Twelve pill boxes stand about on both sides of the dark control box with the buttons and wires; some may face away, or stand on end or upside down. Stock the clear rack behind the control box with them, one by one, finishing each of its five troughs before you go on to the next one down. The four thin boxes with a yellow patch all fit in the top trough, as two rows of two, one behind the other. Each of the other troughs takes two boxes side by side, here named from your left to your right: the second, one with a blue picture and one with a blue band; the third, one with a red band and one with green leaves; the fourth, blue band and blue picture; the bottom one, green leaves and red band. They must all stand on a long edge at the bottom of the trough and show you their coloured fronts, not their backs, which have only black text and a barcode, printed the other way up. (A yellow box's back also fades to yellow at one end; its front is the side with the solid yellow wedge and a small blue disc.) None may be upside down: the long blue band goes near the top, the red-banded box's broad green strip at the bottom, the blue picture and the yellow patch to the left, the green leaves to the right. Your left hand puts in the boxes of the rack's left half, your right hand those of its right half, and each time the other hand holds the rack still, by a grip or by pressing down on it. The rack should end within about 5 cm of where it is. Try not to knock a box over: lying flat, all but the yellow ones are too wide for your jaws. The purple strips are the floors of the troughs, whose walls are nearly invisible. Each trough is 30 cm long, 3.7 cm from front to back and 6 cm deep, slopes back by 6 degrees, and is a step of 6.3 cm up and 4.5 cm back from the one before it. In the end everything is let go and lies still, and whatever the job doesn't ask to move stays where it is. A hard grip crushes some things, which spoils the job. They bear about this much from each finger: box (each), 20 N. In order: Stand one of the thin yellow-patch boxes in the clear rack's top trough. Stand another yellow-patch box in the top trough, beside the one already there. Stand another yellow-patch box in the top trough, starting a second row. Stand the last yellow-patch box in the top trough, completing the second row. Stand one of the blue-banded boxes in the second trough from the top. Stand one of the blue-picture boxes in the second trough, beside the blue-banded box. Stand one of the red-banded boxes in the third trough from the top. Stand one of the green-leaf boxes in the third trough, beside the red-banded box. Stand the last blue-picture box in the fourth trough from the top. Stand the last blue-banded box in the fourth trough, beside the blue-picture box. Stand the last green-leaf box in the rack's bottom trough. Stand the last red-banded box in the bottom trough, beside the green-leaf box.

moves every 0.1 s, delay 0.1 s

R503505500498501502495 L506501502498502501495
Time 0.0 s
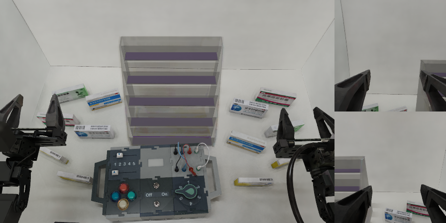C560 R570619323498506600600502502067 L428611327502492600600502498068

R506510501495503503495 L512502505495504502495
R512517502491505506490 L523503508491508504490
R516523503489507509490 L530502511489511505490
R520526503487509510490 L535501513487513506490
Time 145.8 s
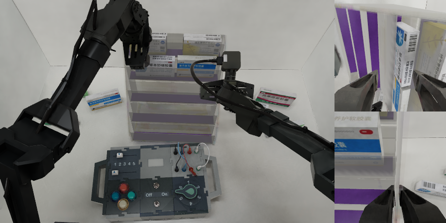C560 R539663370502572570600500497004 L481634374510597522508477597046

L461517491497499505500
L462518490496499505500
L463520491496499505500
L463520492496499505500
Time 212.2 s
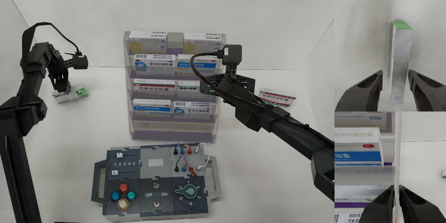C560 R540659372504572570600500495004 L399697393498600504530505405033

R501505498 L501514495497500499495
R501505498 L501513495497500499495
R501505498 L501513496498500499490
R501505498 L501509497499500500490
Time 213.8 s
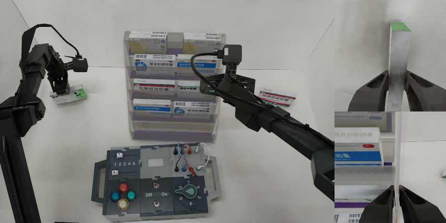C560 R540659372504572570600500495004 L399695388498600499529500404017

R501505498 L531467479501509502500
R501505498 L532470478501509502500
R501505498 L529472476502508502500
R501505498 L529473475502507502500
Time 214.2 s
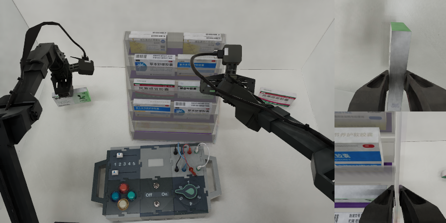C560 R540659372504572570600500495004 L408687380496600498521499402017

R501505498 L529474475502507501500
R501505498 L530476474501507501500
R501505498 L530476475502507501500
R501505498 L530477474502506501500
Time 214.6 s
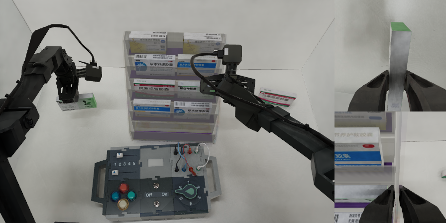C560 R540659372504572570600500495004 L416681370494600498514499401017

R501505498 L531478474502506501500
R501505498 L530480473501506501500
R501505498 L531481473502506501500
R501505498 L531482474502506501500
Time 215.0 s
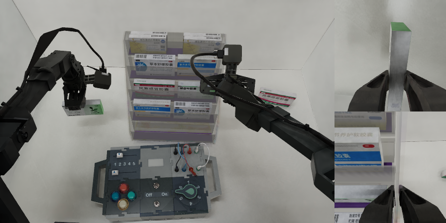C560 R540659372504572570600500495004 L425676361493600498508499400017

R501505498 L533484475502506501500
R501505498 L534485475502506500500
R501505498 L536487477503506500500
R501505498 L537489479503506499500
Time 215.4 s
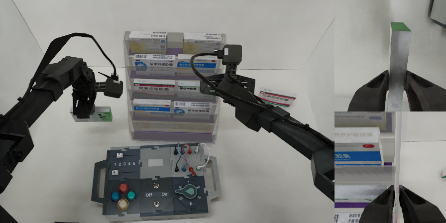C560 R540659372504572570600500495004 L436671352492600500502500400017

R501505498 L540493483503505499500
R501505498 L541495485504505498500
R501505498 L542498489505504498500
R501505498 L543500492505504498500
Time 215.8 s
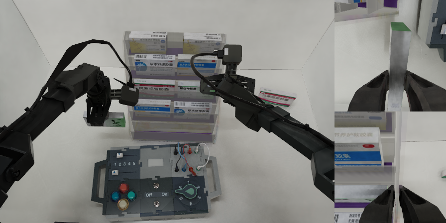C560 R540659372504572570600500495004 L446670347493600503498502400017

R501505498 L544503495506503498500
R501505498 L543505497506503498500
R501505498 L542508499507503498500
R501505498 L540511499506503498500
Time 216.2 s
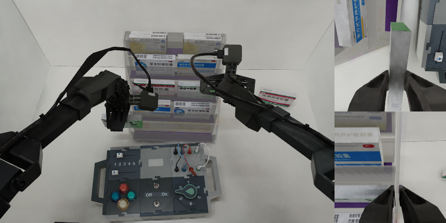C560 R540659372504572570600500495004 L460670345496599510496509401017

R501505498 L528510499504502499500
R501505498 L524510499503502499500
R501505498 L523510501504502499500
R501505498 L523510502505501499500
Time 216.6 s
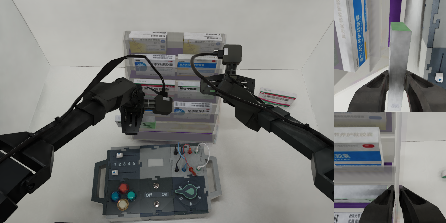C560 R540659372504572570600500495004 L471673345498599516495516401017

R501505498 L521507500504502499500
R501505498 L517507500504502499500
R501505498 L514507501503502499500
R501505498 L512508500503501500500
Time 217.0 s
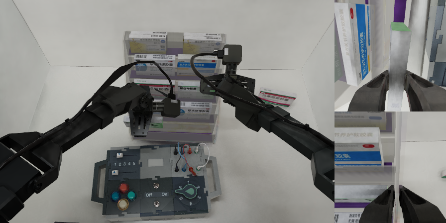C560 R540659372504572570600500495004 L477675346500598521495521402017

R501505498 L511509499503501500500
R501505498 L511508500503502500500
R501505498 L512508500503502500500
R501505498 L511507500503502500500
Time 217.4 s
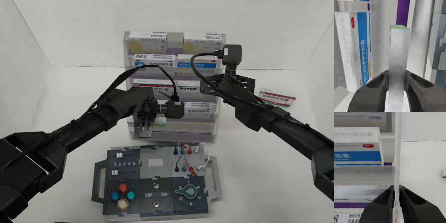C560 R540659372504572570600500495004 L479677346500597524496524403017

R501505498 L508505500502502499500
R501505498 L505503499
R501505498 L504503498
R501505498 L503503497
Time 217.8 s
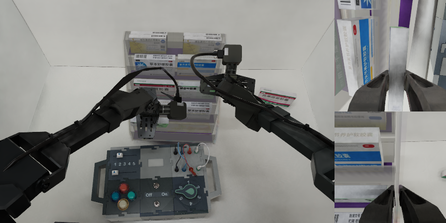C560 R540659372504572570600500495004 L481677347500596526496526404017

R501505498 L503503497
R501505498 L502502498
R501505498 L502501498
R501505498
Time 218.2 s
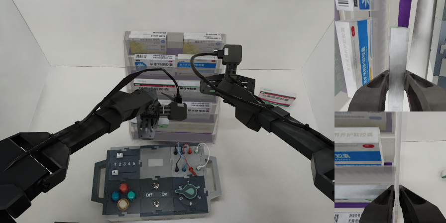C560 R540659372504572570600500495004 L482678346501596526495526404017

R501505498
R501505498
R501505498
R501505498 L501506500501501497500
R501505498 L501511500502502494500
R501505498 L501517501503503490500
R501505498 L499518502503502489500
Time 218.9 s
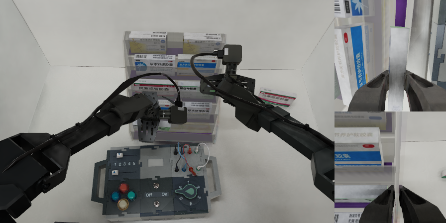C560 R540659372504572570600500495004 L483681345506596527492527404017

R501505498 L496513504503499491500
R501505498 L495511504501498495500
R501505498 L496511504
R501505498 L496511504
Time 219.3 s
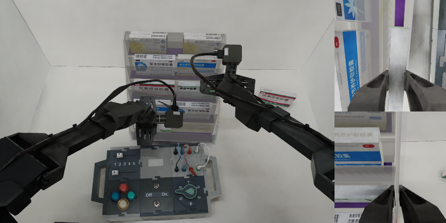C560 R540659372504572570600500495004 L484686345515594529493530405017

R501505498 L495510504
R501505498 L495509504
R501505498 L495508505
R501505498 L495509504
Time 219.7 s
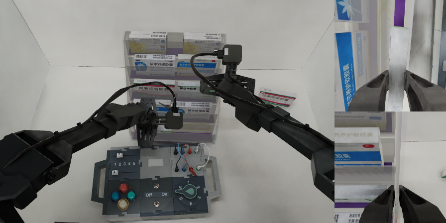C560 R540659372504572570600500495004 L484689346516594529493530405017

R501505498 L495506503
R501505498 L495503503
R501505498 L495502502
R501505498 L495501503
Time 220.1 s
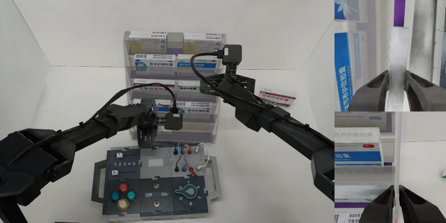C560 R540659372504572570600500495004 L484691346516594529493530405017

R501505498 L495501503
R501505498 L495500503
R501505498 L496500502
R501505498 L498500501
R501505498
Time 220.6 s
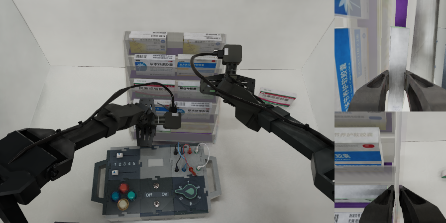C560 R540659372504572570600500495004 L483691347515594529494530405017

R501505498
R501505498
R501505498 L500500500500500500514
R501505498 L500499500500500500509
R501505498 L500499500500500500505
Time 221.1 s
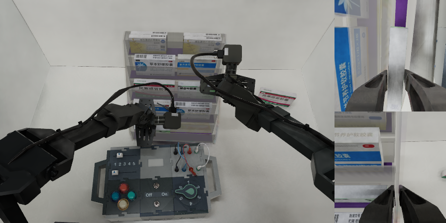C560 R540659372504572570600500495004 L483691347515595529494530405024

R501505498
R501505498 L499490497
R501505498 L499481493
R501503497499501500514 L498472490501499500500
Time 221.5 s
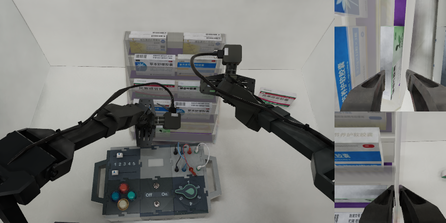C560 R540659372504572570600500495004 L482690346515595528494529405027

R501500497499501500514 L499467488501498499500
R501499497499501500511 L500473492500493497500
R499499497 L501480497500489496500
R498491491 L500484502500487496500
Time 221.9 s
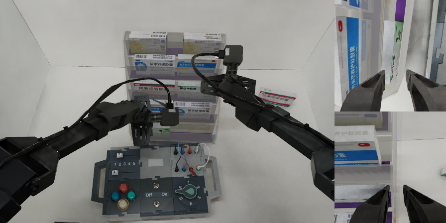C560 R540660372505572569600500493017 L480682344514595529501529404027

R498483484 L499484505500487496500
R498476478500500500530 L498482509500486495500
R496473476500502501530 L498480513501485495500
R503481480498508503518 L496478515501485495500
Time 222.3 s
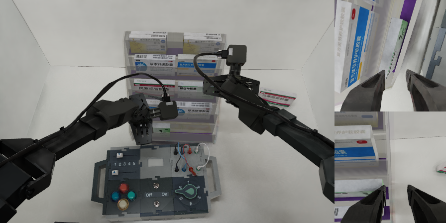C560 R542656368506573568600500491036 L479680344513595529518526405027

R508488485497513505500 L496477516502485494500
R518495490496517506500 L496477516502485494500
R525496493496519506500 L495477516502485495500
R530497500496520506500 L495476516502485495500
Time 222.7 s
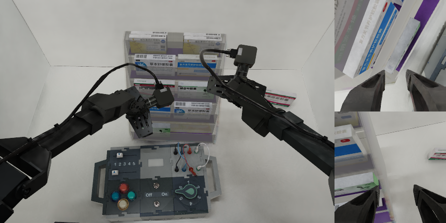C560 R546654363514577562597504475046 L477675348512595530537524410027

R533498505497521506500 L496475515503485495500
R531505509496521506500 L495476515503485495500
R528509511496521505500 L495475516503485495500
R527512513496521505500 L494476517503485495500
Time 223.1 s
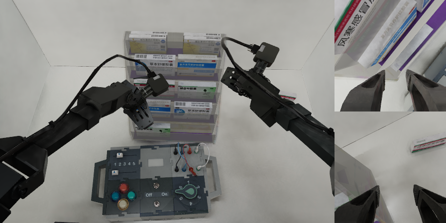C560 R558656364523581554586508450046 L475671351511594532555521419027

R525513514496521505500 L494476517503485495500
R525514515496521506500 L494475517503485494500
R524514516496521506500 L494475517503485494500
R524514516497521506500 L494475517504485495500
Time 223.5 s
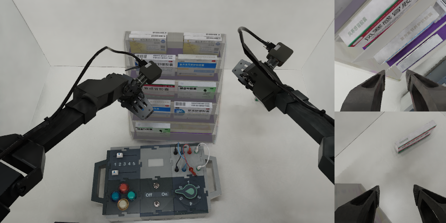C560 R568662369531586541569510429046 L473666355509594534570518431027

R524514516497521506500 L494476516504485495500
R524514517497521505500 L494476515504486495500
R524514517497521505500 L493476516504486495500
R524514516497521505500 L494476516504485495500
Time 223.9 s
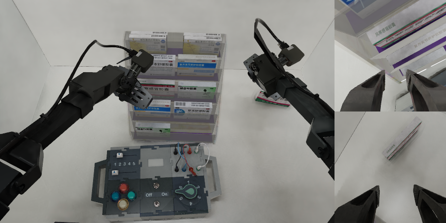C560 R578669374534590528547510412046 L470662359508593536582515445027

R523514516498521506500 L493476515504485495500
R523514516498521506500 L493478514504485495500
R524513516498521506500 L493478515504486495500
R523513515498521506500 L494479515504486495500
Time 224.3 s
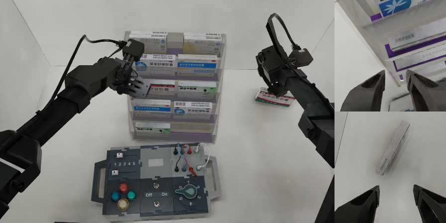C560 R587676379534593515522508403046 L468657363506592539592511462027

R520512514498520505500 L495481514504486495500
R512506510499513504500 L496485511504490497500
R508504508499511503500 L497488510503492497500
R507503508500511503500 L498489510503493498500
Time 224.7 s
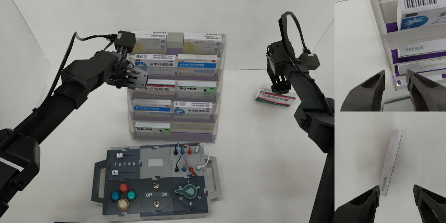C560 R595682382531595505501505400046 L466654366504591542597507476027

R506503507500511503500 L498490509503493498500
R507501506500509502500 L499492508502494498500
R502496505501505501500 L499494507502496499500
R500496504501504501500 L499494507502496499500
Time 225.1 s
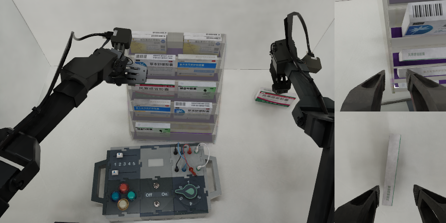C560 R598686384528596500487504401046 L466652368503590543599504484027

R499496504501505502500 L499494507502495499500
R500498504501506502500 L500494507502495498500
R502498503500506502500 L500494507502495498500
R502498504500506502500 L499495507502494498500
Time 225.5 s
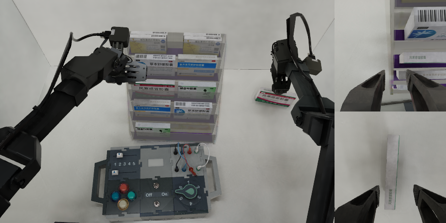C560 R599688385526596497480503402046 L466652369503590544599502490027

R500496504501504501500 L499494507502496499500
R498493503 L500495505
R497491503 L500494505
R497491503 L500495504
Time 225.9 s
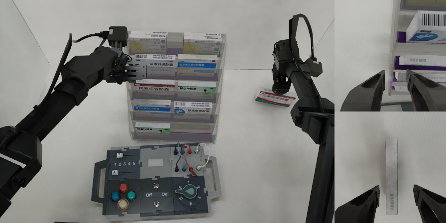C560 R600690385525597495476501403046 L465652369502590544600501494027

R497491503 L500495504
R497491503 L500496504
R497491503 L500498502
R497491502 L500499501
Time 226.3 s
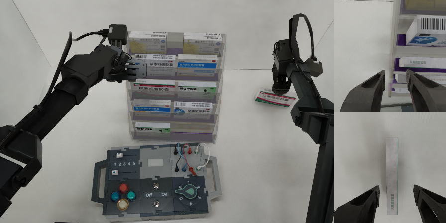C560 R600690385525597495476502403046 L465651370502589545600501494027

R497493502
R498492502
R498494501
R498496501
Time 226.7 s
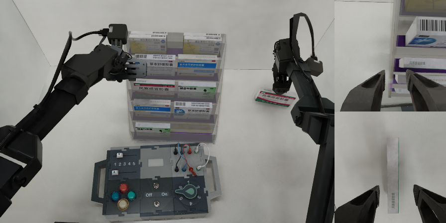C560 R601689385525597496475503403046 L465651370502589546600501494027

R498499500
R498501500
hold
hold
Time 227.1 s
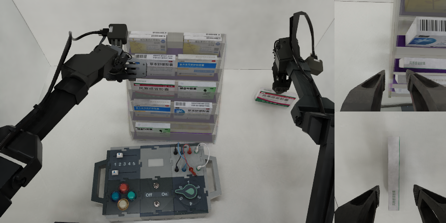C560 R600688386525597497476503403046 L465651370502589546600501494027

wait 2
R502506501499500500495 L500504503501500499500
R503512502499501500495 L499508506
R505520502499501500490 L499514508
R507530500498501500493 L500518507
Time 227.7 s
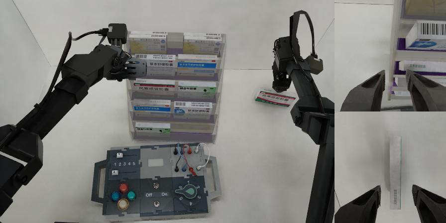C560 R600688386525597497476504403041 L465652372502588547600500494027

R508530500499501500492 L501517506499500499495
R509528499499501500495 L501515505500500499495
R509524498 L500512504
R510522496 L500510503
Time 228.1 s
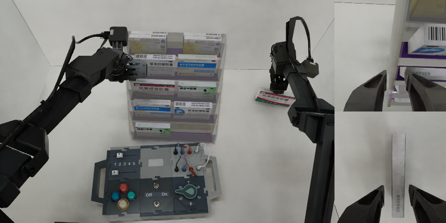C560 R600694387525597498476504403033 L465656375503588547600499495022

R509519495 L499509500499500501495
R507516495 L500506499499500501495
R506515494497501500495 L500504499499500500492
R506514495498501500495 L500503499499500500494
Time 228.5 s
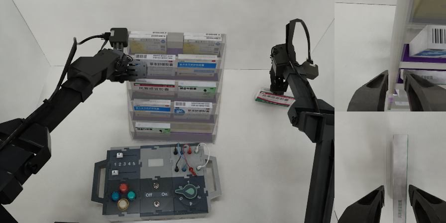C560 R601695388525597499476505403032 L465658375503588547600499495018

R506513495498501500490 L500503499499500500492
R506513494497501500490 L500502499499500500494
R505510495498501500490 L500501499500500500495
R503507496498500500490 L501501499500500500495
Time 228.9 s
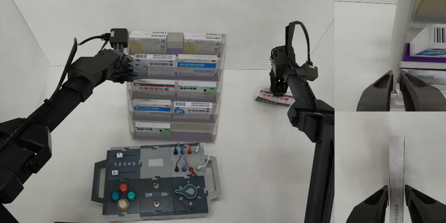C560 R602698387525597497476504403020 L465659375503589546600499495005

R502504498499500500491 L502501499
R502503498499500500493 L502501499
R501503498499500500495 L502501499
R501503498499500500495 L502501499500501500505
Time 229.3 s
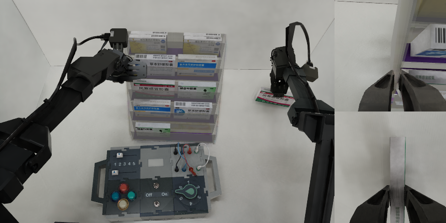C560 R602698387526597497476503403016 L465659375503589546600499495004

R501492498499500500505 L501503498
R501481499 L500506498
R496470492499498499500 L500506498
R489458490501496498500 L500506497
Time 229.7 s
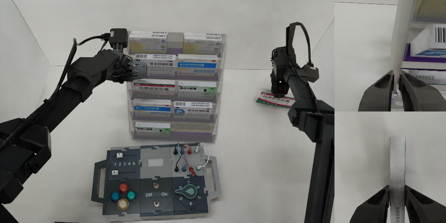C560 R603698384526596493475500403016 L465659376503588547600499495004

R480456486502495498500 L500505497
R472459483501493498500 L500505497
R466466481500493498500 L500505497
R466469480501494498500 L500505497
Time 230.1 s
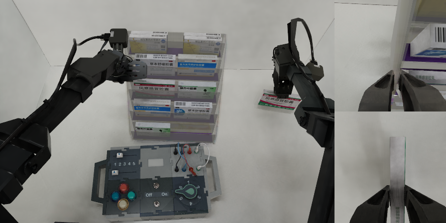C560 R599688377528596491479497402016 L465659376503588548600499495004

R467470478501494498500 L500505497
R468471477501495498500 L500504498
R468472477501495498500 L500504497
R467474476501495498500 L500504497
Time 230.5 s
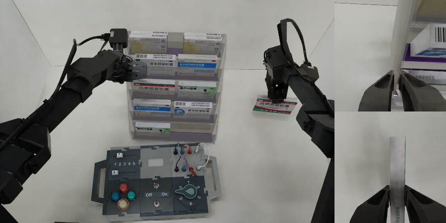C560 R590682368530595490484495401016 L465659376503588548600499495004

R467475475501494499500 L500505497
R468476475501495499500 L500504497
R468478475501495499500 L500504497
R467479475501495499500 L500504498
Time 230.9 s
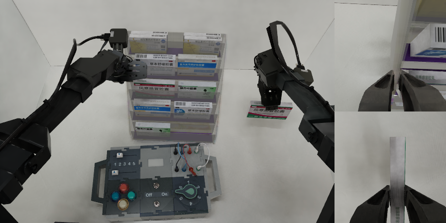C560 R581676359532594490488494401016 L465659376503588548600499495004

R466479475501495499500 L500504498
R465480475501495499500 L500505497
R464482476501495499500 L500505497
R463484476502495500500 L500504497
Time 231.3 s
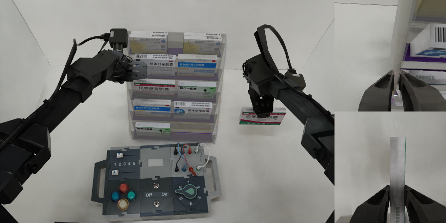C560 R571671350534594491492493401016 L465659376503588548600499495004

R461486479502496501500 L500504497
R459488481503496502500 L500504497
R457492485503497502500 L500504497
R456494488504497502500 L500504497
